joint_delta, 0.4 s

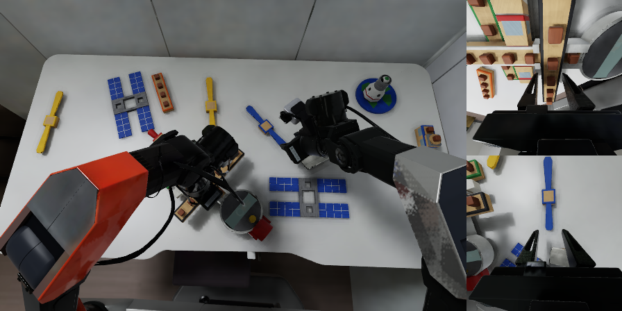R joints 20 128 -81 8 10 -17, 438 -102 68, 37 34 -87, 69 -73 0, 42. L joints -38 125 -82 43 2 0, 288 111 59, -1 1 -100, -60 -80 0, 44. Camera 178 23 690, 32 2 -95, 8 -100 0

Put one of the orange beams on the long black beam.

R500500500500500500499 L500464413614501500502
